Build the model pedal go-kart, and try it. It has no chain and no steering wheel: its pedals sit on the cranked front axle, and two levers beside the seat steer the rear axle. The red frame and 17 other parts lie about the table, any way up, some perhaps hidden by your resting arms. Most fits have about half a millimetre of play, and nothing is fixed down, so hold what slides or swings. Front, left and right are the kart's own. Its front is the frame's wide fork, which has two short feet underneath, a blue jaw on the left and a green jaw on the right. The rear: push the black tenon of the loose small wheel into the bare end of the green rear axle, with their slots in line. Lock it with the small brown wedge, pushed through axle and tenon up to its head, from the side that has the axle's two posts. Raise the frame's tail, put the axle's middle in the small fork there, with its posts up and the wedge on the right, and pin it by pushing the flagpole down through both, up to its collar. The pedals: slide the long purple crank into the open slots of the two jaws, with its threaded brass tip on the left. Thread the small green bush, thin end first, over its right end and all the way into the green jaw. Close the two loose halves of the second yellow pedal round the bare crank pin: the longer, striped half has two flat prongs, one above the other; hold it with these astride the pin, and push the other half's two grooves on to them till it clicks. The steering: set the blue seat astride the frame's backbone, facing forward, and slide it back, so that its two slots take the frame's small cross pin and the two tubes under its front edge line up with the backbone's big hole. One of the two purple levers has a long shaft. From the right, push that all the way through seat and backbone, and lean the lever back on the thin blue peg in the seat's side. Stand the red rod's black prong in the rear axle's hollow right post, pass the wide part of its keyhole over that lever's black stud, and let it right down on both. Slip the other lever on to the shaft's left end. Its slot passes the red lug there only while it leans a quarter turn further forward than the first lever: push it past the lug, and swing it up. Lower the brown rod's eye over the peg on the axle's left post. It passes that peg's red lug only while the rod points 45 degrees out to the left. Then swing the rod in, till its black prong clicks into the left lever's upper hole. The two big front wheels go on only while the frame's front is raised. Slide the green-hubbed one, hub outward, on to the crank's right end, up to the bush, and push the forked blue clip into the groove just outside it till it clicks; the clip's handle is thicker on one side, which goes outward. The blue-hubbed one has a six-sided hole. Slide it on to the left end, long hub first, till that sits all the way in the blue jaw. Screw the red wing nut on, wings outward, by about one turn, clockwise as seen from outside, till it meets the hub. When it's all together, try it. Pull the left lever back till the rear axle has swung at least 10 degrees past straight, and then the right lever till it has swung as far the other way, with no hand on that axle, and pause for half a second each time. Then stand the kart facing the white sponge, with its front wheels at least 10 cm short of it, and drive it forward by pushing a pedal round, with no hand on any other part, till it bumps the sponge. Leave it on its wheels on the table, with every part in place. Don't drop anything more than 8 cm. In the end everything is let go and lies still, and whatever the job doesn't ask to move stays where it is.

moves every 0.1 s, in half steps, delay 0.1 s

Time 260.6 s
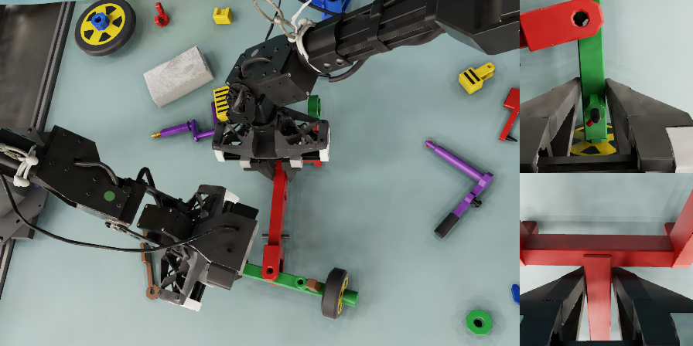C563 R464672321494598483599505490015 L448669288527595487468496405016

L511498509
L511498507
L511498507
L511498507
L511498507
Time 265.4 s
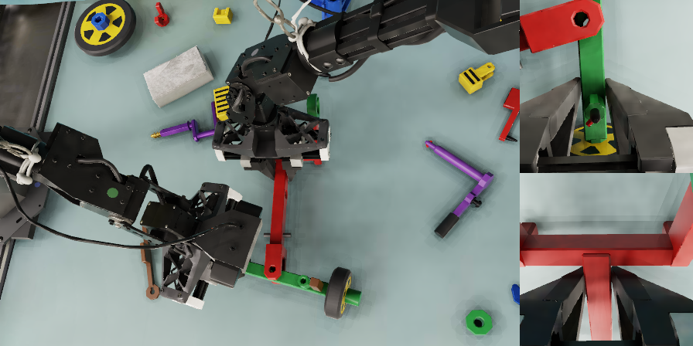C563 R464672321494598483599504490015 L449668289527595487467496406016

L504504504
L502500504
L503498506
L502496504
L502496504
L500498504
L502500504
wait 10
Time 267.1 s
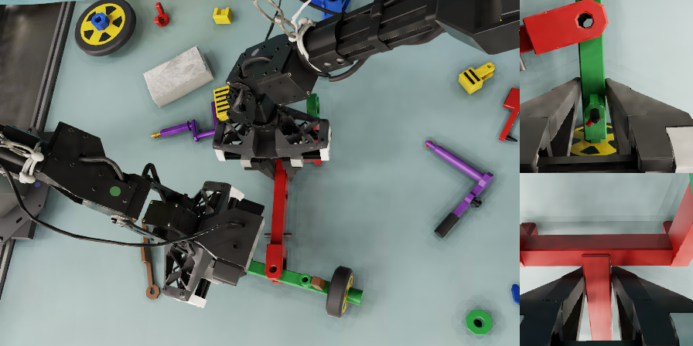C563 R464673321494598483599504490015 L450669289527595487467496406016

hold
hold
hold
L498500496
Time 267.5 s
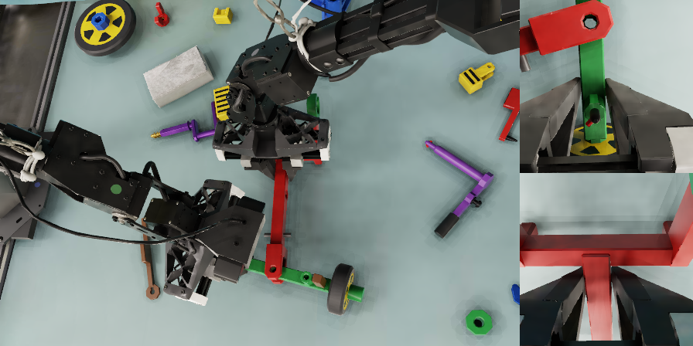C563 R464673321494598483599504489015 L450669290527595487468496405016

L498498496
L498498496
L498500496
L498500496
L496500494500502500523
L497498494500502500523
L493496493500502500516
R502502504 L486490481
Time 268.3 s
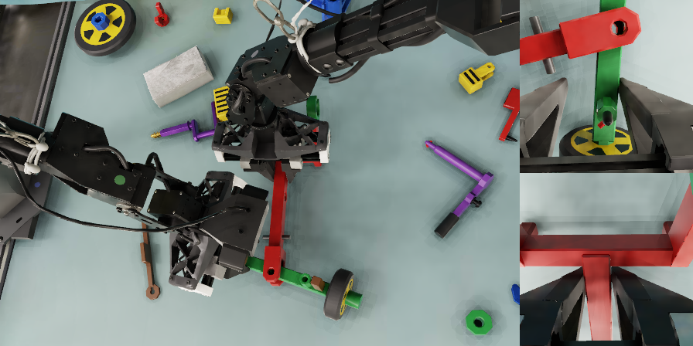C563 R464672321494598483599505489015 L452668293528595488470497405036

R501500506 L480486476500506502500
R503500506 L478484476498506502500
R503500506 L476480478498506502500
R503500506 L474474478498506502500
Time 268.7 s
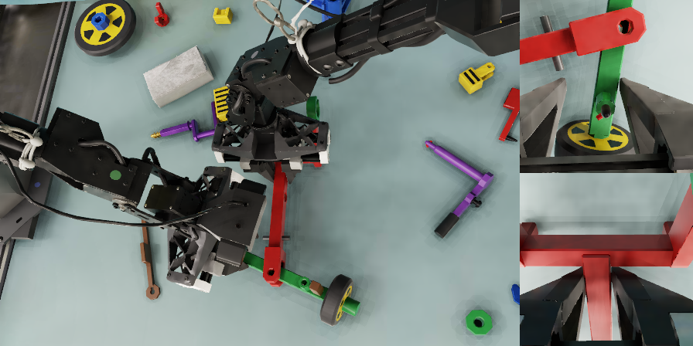C563 R464672320494598483599504489015 L452666294529595488471497404037

R501500506 L470472480500506504500
R503500506 L468472481500506504500
R503500506 L470484478500506504500
R501500506 L474496478498506504500
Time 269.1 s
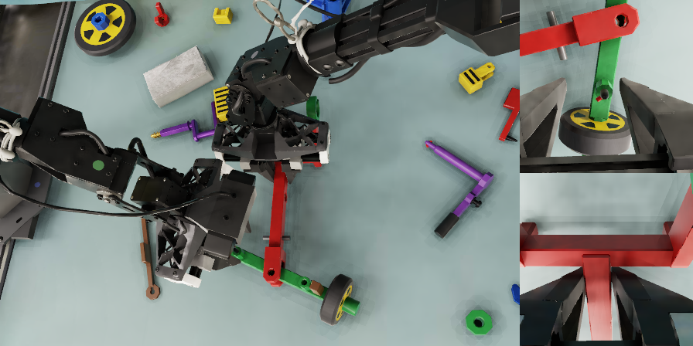C563 R464673320494598483599504489015 L451660294530595488471497404037

R501500506 L476504478500506504500
R501500506 L476506476501506506500
R501500506 L474506476501508506500
R501500506 L476506476498508504500
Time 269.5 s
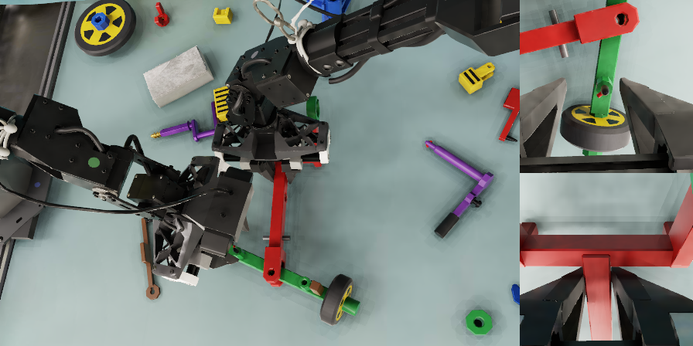C563 R464673320494598483599504489015 L451660294530595488471497404037

R501500506 L478506476498506504500
R501500506 L478506476500506504500
R501500506 L478508476500506504500
R501500506 L478506476500508504500
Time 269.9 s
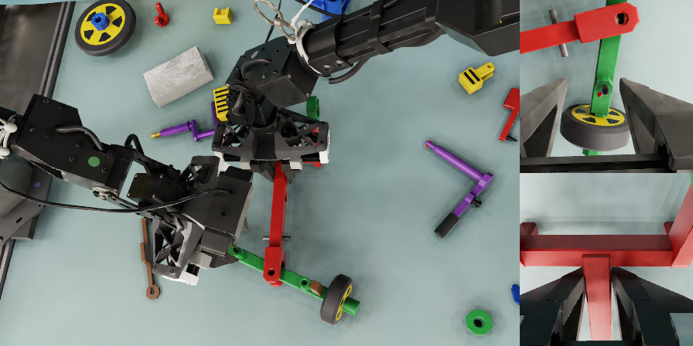C563 R464673320494598483599504489015 L451659294530595488471497404037

R500500504 L478506474500508504500
L478506474498506504500
L478506474500506504500
L478506476500508504500
L478506474500508504500
L478506474498508504500
L476506474498506504500
L482504481
L494502495500502502500
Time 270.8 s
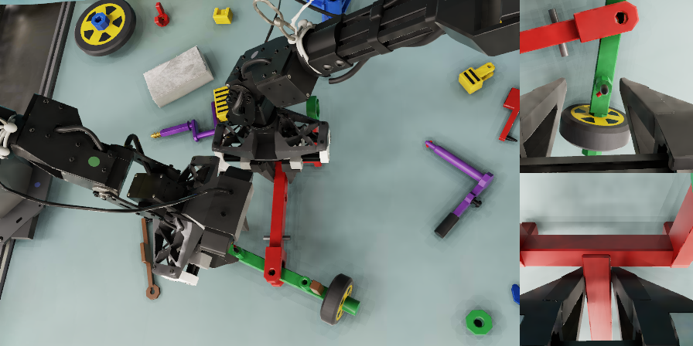C563 R464673321494598483599504490015 L451659294530595488471497404037

L500500500500500500500
L495502492
L492502481
L488504475500506502500
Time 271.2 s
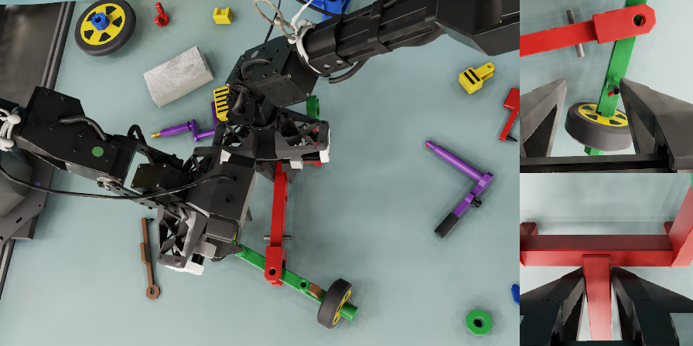C563 R464673321494598483599504490015 L452659297530595489473497404037

L488504475500506502500
L488504475500506502500
L488504475500506502500
L488504473500506502500
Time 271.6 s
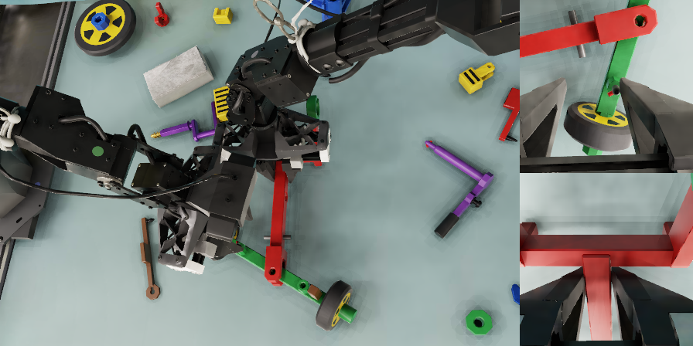C563 R464673321494598483599504490015 L452659298531595489474497404037

L488504473500508502500
L488504473500508502500
L488504473500508502500
L488504473498506502500
L488504473498506502500
L488504473500506502500
L486504473500508502500
L483498483500504502500
L479492494500500500500
L469488491
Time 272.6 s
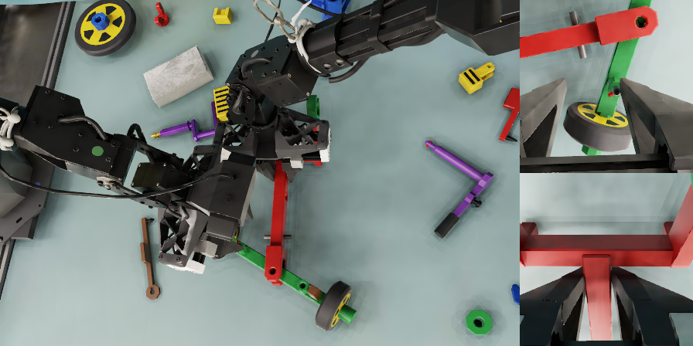C563 R464673321494598483599504490015 L452659298532594489474498403037

L460490483
L452494476498506504500
L448496474499504506500
L446494481497498506500
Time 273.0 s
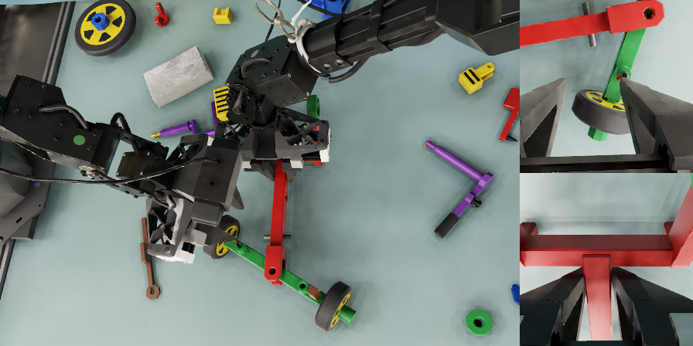C563 R464673321494598483599504490015 L450655301533594490477498403037

L445494487495492508500
R500502498500500500519 L444492501493482511500
R502502500500500500519 L443492513491474511500
R500500498500498500514 L446492523489468511496
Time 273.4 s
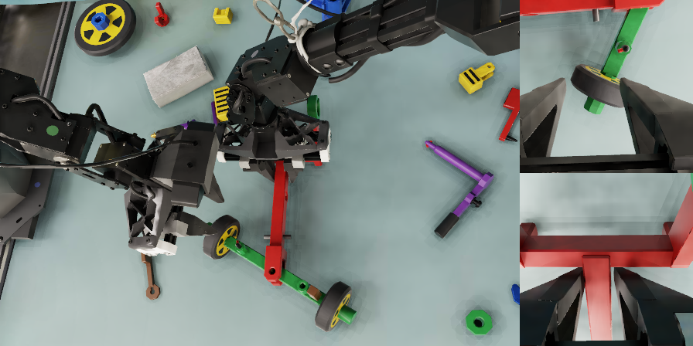C563 R464673321494598483599504489025 L444652303533594490488494401037

L448494527487464511500
L450496524487464511495
L450498522487464511500
R499492492500498496500 L450502520487464511500
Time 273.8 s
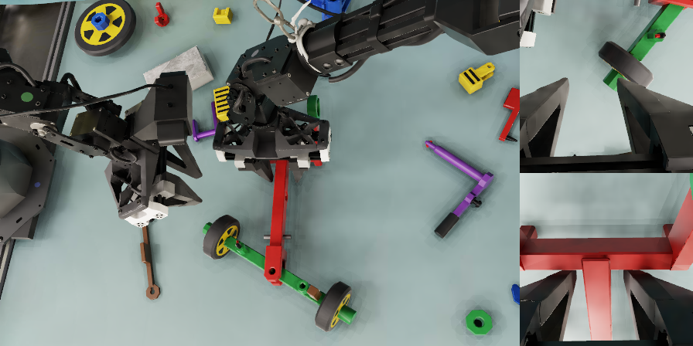C563 R464673321494598483599504489033 L439648312533594491515486402033

R499486488497498494500 L447504519487464513500
R499480486497498492500 L447504517487466513495
R499480484497496492500 L447506515487466513495
R495478470499496494500 L449506514487464511500
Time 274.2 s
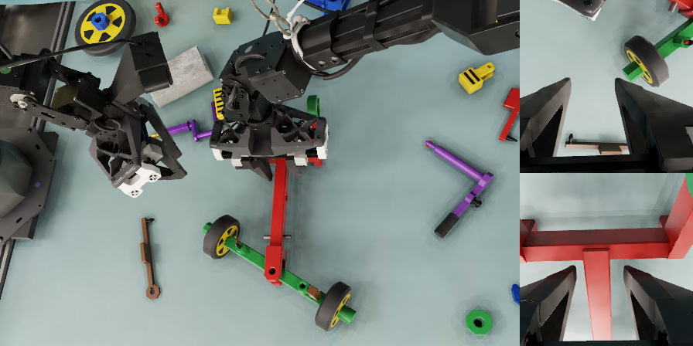C563 R464671321498598482599500489033 L434645319533594492541479411029

R494478456 L451508512485464511500
R493478444 L457510510485464511500
R491472445 L459512510485466513500
R490474433 L464514507485466513500
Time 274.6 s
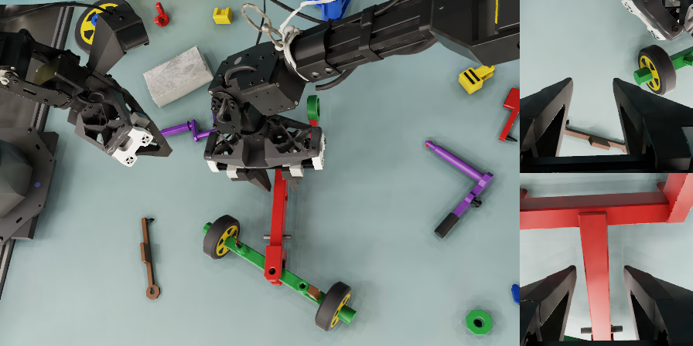C563 R464669315502598481599496489033 L429643325533594493564472428028

R487476421501498506500 L468514507485464513500
R486478411501498506500 L474514504485464511500
R490480409499496506500 L478514504487466511500
R494488428 L482516504485466511500
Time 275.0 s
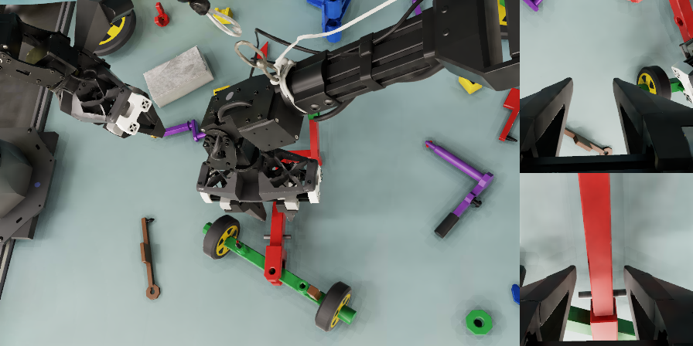C563 R462667303501598481599497489033 L427642331533594493581468451028

R494494448 L486516503485466513500
R497502470 L494516504485464511500
R498510480 L500514504485464511500
R500510482 L510514505485466509500
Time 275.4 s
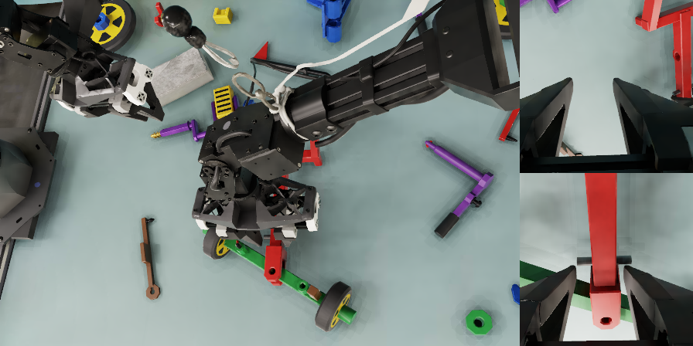C563 R461667296499598481599499490033 L426642336532595494592468477028

R506510479 L515512507485466509500
R508506481 L521514506485466511500
R509506483 L523516506485466511500
R509506485 L529518508485464509500
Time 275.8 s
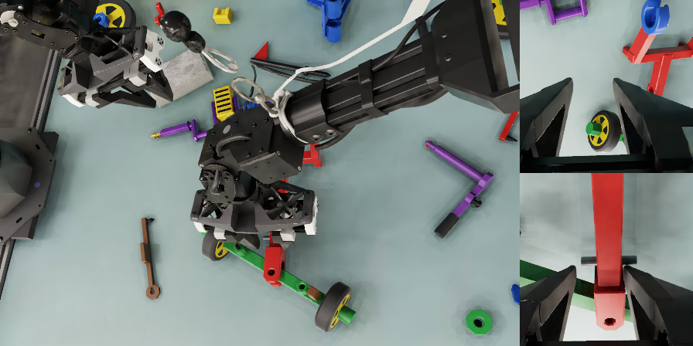C563 R460668296498598481599500489033 L430641342531595494595469505028

R509506485 L533520511485464509500
R509504485 L537522513483466510500
R509504485 L539524513483464510500
R509504489 L543528514485464509500
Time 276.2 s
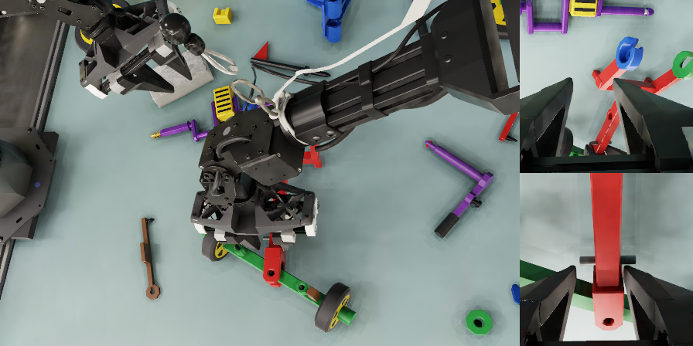C563 R460668295498598481599500490033 L436642348531595495590472533028

R505502494 L545532514485464509500
L548532518485466507500
L546532518483466508500
L546534520483464508500
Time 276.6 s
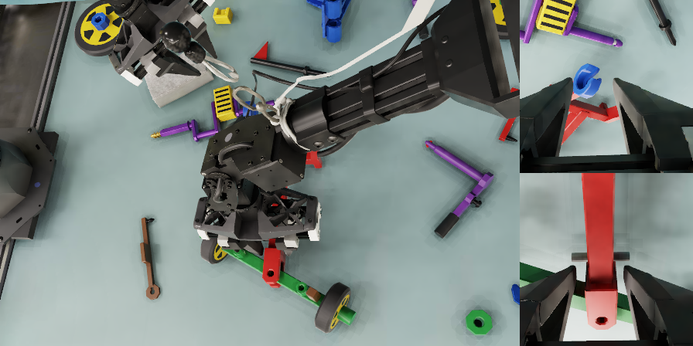C563 R461669294499598481600499491033 L444645356531595496578477558028

L544538518483464508500
L542542518483466508500
L540544519485464507500
L540546519485466507500
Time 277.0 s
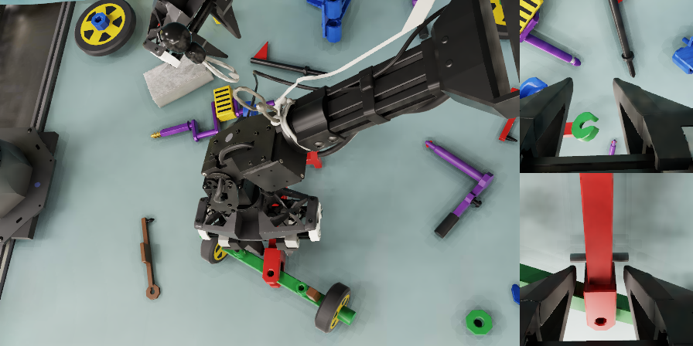C563 R461669294499598481600499491033 L452649366531595496560484579028

L535548513485470507500
L526536498488482505500
L521538486490490505500
L520540478492496505500
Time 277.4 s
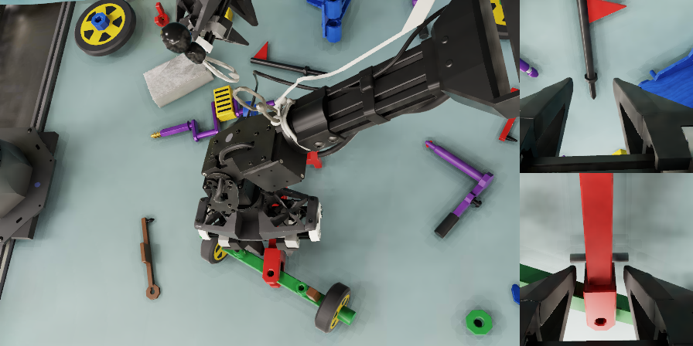C563 R461669294499598481600499491033 L457655373530595496543490590028

L518542474492498505500
L516536473494500504500
L512528473494500504500
L509526469494504504500
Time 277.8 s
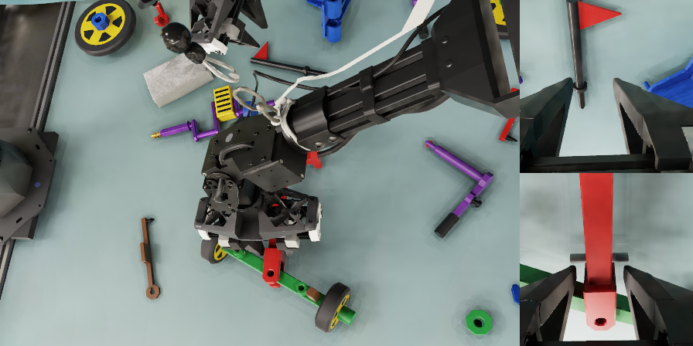C563 R461669294499598481600499491033 L460660375530595496538492592028

L507526467496506504500
L507528465496506502500
L509528463496506502500
L507530461496506504500
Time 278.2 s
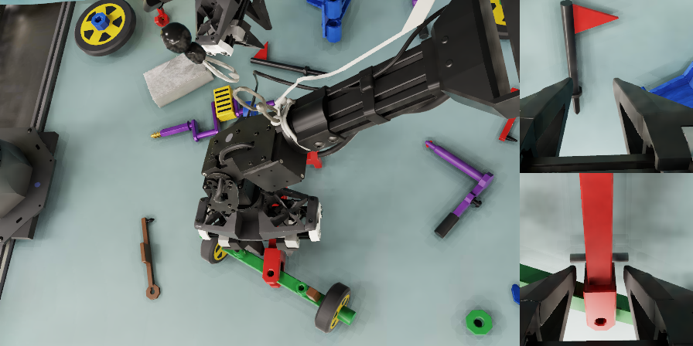C563 R461669294499598481600499491033 L461662376531595496537492593028

L503524460494508504500
L502520458494508504500
L502516458494508504500
L501516460497508506500
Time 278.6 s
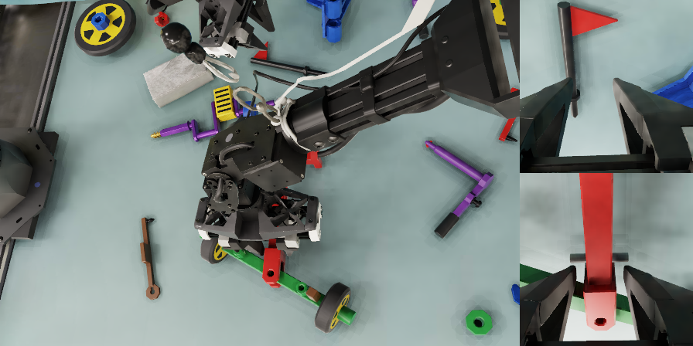C563 R461669294499598481600499491033 L461663376531595496536492593028

L501516460497508506500
L501514460496508504500
L503514460496508504500
L502514458494508504500
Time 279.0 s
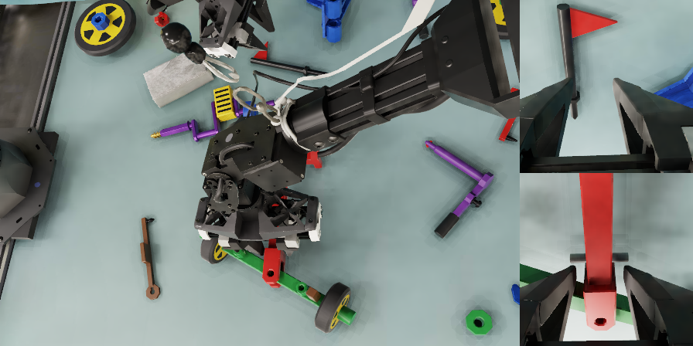C563 R461669294499598481600499491033 L461664376531595496536492593028

L500514458494508504500
L500514458496508504500
L500514458496508504500
L501514460497508506500
L500514458495508506500
L500500500500500500500
L500500500
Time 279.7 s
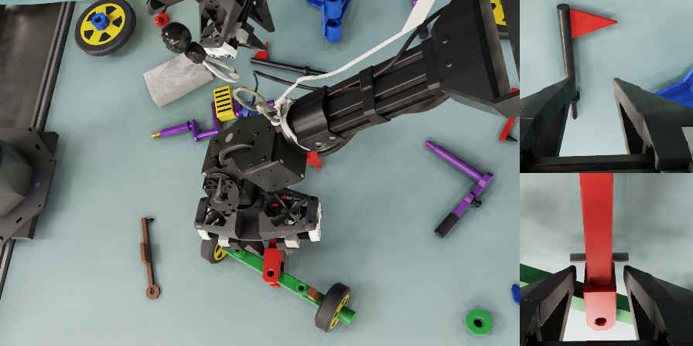C563 R461669294499598481600499491033 L461664376531595496536492593028

L499502494
L502504474498506502500
L504502474498506502500
L503500490498502500500
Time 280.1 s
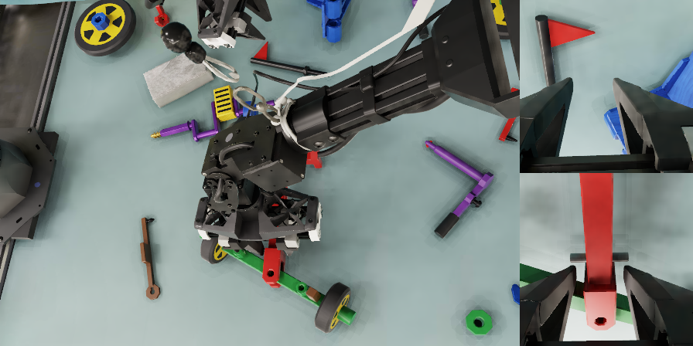C563 R461669294499598481600499491033 L460663381532595499533490594028

L502500496500500500500
L501502492
L506504475
L507504467496506502500
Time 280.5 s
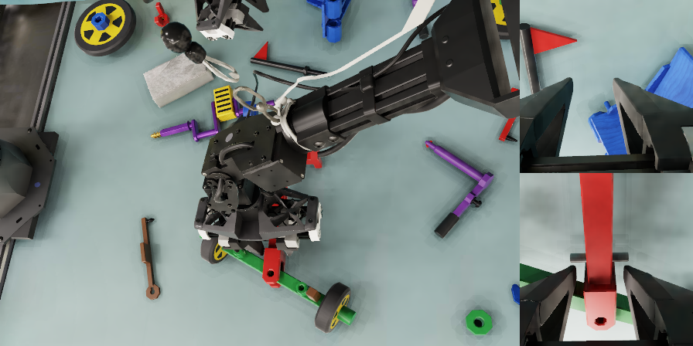C563 R461669294499598481600499491033 L459662385533594501530489595028

L507504465496508502500
L507506463496508502500
L507506463496506502500
L507506463496508502500
L507506463496508502500
L507506463496508502500
L507506463496508502500
L507506463496508502500
L507506463496508502500
L507506463496508502500
L507506463496508502500
L505506465498508502500
L507506463498508502500
L505506467498506502500
L503506468496506502500
L503506468496506502500
L503506468498506502500
L503506470498506504500
L503506468498506504500
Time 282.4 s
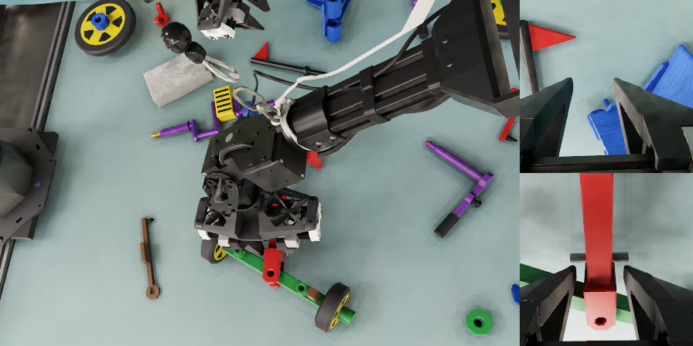C563 R461669294499598481600499491033 L460662385533594501530488595028

L503506470496506502500
L505506469496506502500
L503506470498506502500
L503506470498506502500
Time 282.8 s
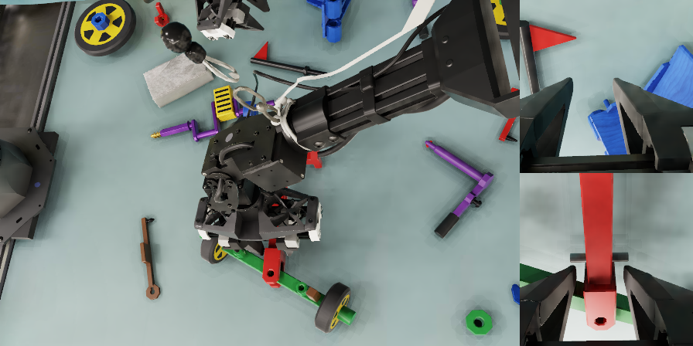C563 R461669294499598481600499491033 L460662385533594501530488595028

L503506470498506502500
L503506470496506502500
L503506470496506502500
L503506470498506502500
L503506470498506504500
L501506470498506504500
L503506470496506502500
L505506469496506502500
L503506470498506502500
L504506472498506502500
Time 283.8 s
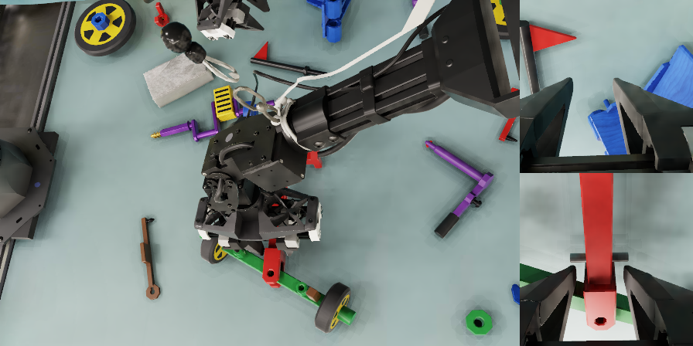C563 R461669294499598481600499491033 L460662385533594501530489595028

L503506470498506502500
L503506470498506502500
L503506470496506502500
L503506470496506502500
L503506470496506504500
L503506470498506504500
L503508470498506502500
L506506471498506502500
L505506469496506502500
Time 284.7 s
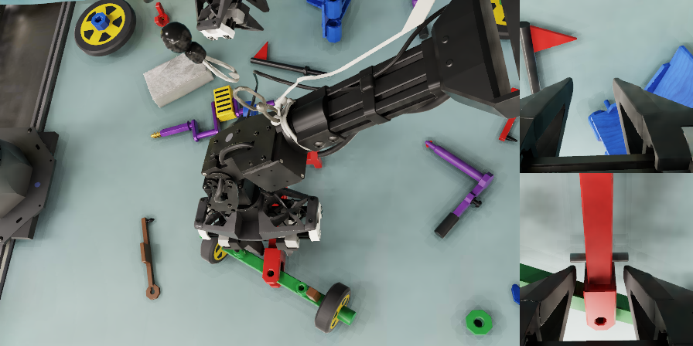C563 R461669294499598481600499491033 L460662385533594501530489595028

L503506470498506502500
L503506470498506502500
R502500498 L505508461496508504500
R502500498 L504510453496510504500
R500500496 L506512449496510504500
R499500494 L506512449494510504500
R499500492 L502512450494510504500
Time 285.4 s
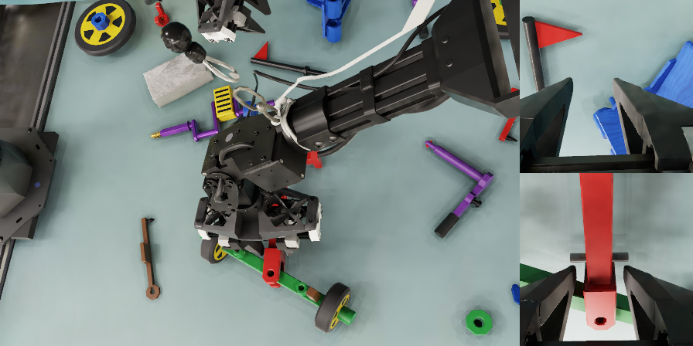C563 R461669294499598481600499490033 L461662382533594500531489594028

R499498492 L500514450495510506500
R499500490 L500516450495510506500
R499500490 L500516448495510506500
R499500490 L500516448495510506500
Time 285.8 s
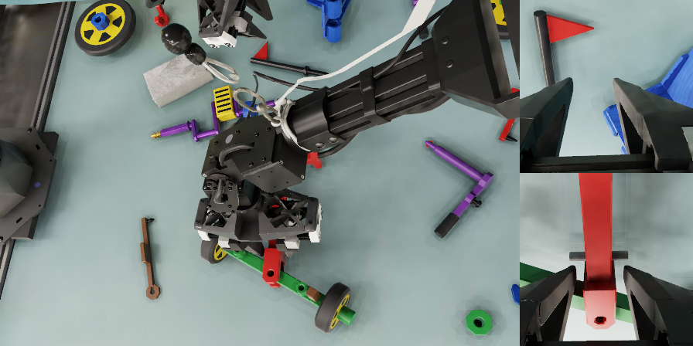C563 R461669293499598481600499490033 L461663380532595499533490594028

R499498490 L500516448495510506500
R499498490502500500500 L498518448495510506500
R497498490 L498518448495510506500
R497498490 L498518448495510506500
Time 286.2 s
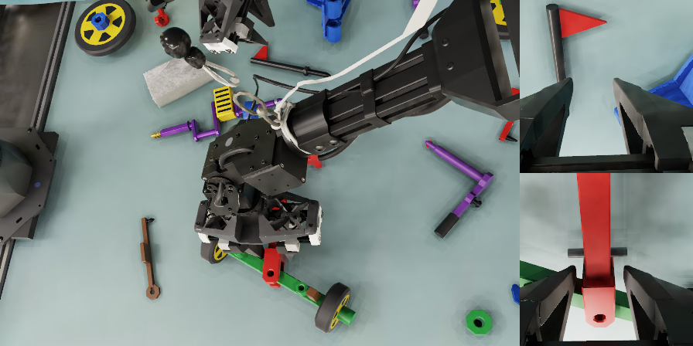C563 R461669292499598481599499490033 L462663377532595497535491593028

R495498488 L498518450495510506500
R495498488 L496518454495508506500
R495498488 L495518460495508506500
R495498490 L495516464497508506500
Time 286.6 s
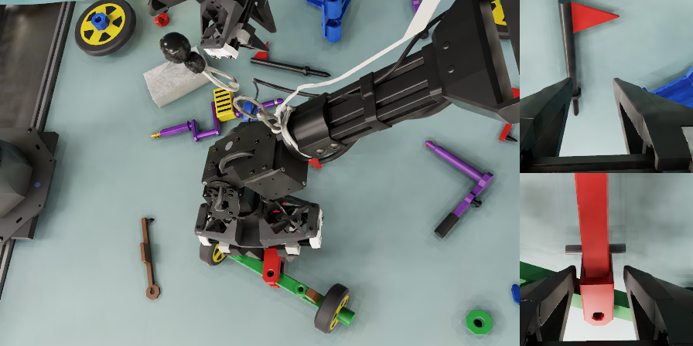C563 R461669292500598481599498490033 L462663375531595496537492593028

R493496491 L495518464497506506500
R495496488500500500500 L495516466497506506500
R493496489 L495516466497506506500
R495498490 L495516464497506506500
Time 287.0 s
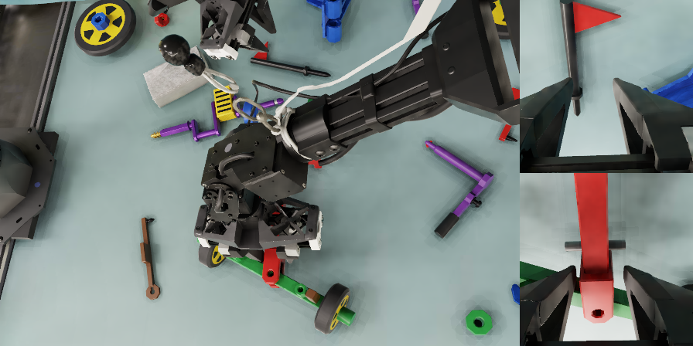C563 R461669291500598481599498490033 L462663375531595496537492593028

R493498493 L495516466497506506500
R496500494 L497516466496506504500
R495500492 L495516466497506506500
R496500494 L495516468497506506500
R495500492 L495516466497506506500
R496500494 L497516466496506504500
R496500494 L497516466496506504500
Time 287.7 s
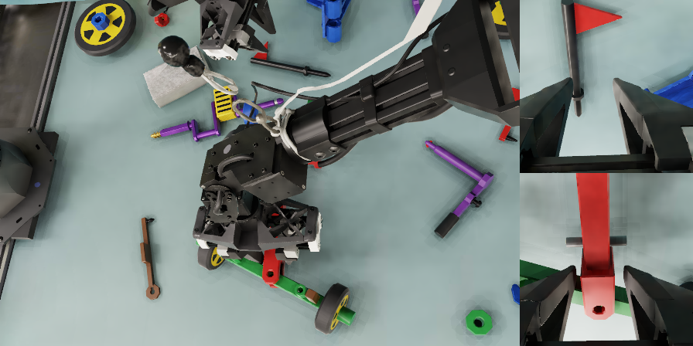C563 R461668290499598481599499490033 L462663375531595496537492592028

L497516466496506504500
L495516466497506506500
R500504500 L495516466497506506500
R500504500 L495516466497506506500
R502504500 L497516466496506504500
R502504500 L497516466496506504500
R502504500 L495516466497506506500
R502504500 L495516466495506506500
R500504500 L497516466495506506500
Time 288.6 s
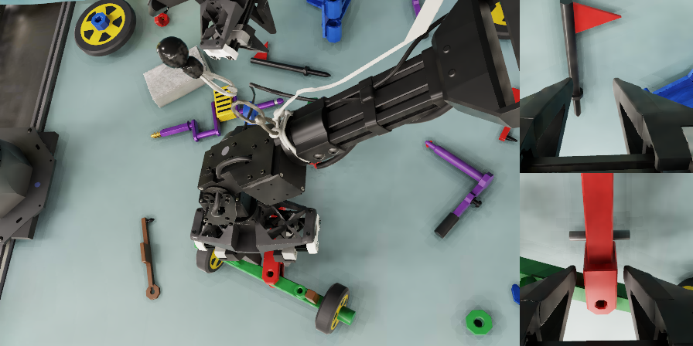C563 R461668290499598481599499490033 L462663375531595496537492592028

R502504500 L497516468496506504500
R502504500 L497514468496506504500
R502504500 L497514468496506504500
R502504500 L497514468496506504500
R502504500 L497514468496506504500
R502504500 L497514468496506504500
L497514470496506504500
L497514468496506504500
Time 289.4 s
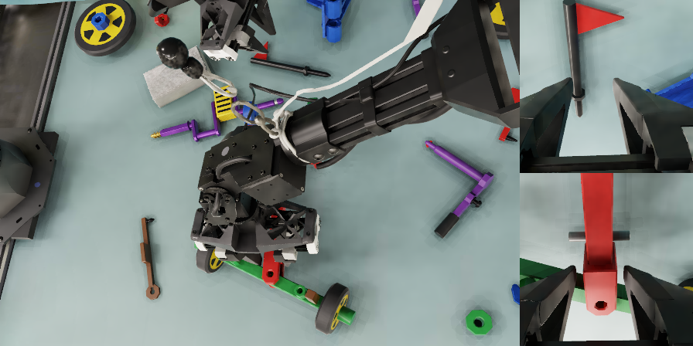C563 R461668290499598481599499490033 L462664374530595495537493593028

L498512474498504504500
L496512476498504504500
L496512476498504504500
L496512478498504504500
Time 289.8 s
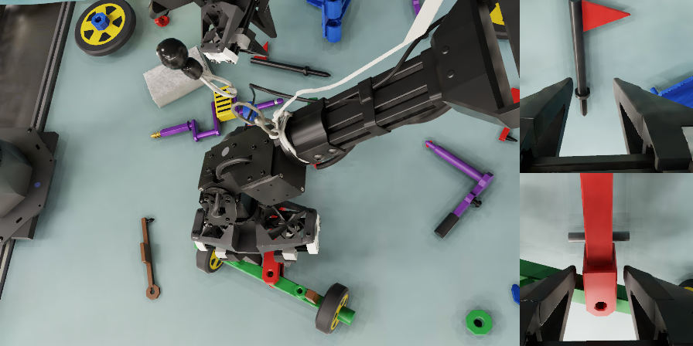C563 R461668290499598481599499490033 L462664373530595495538493592027

L496512478498504504500
L496512480
L496512480
L496512480
L496512480
L496512480
L496508482
L497506488
L498504496
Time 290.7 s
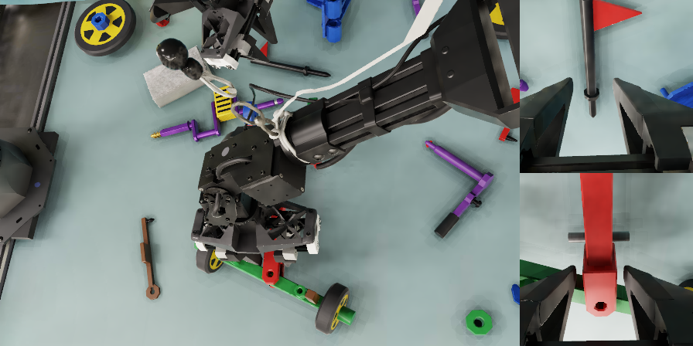C563 R461668290499598481599499490033 L462665371529596494540494592027

hold
L498502496
L498502498
hold
R498500502502500500495
R497500506504502500495 L498502498
R497502506506502499500
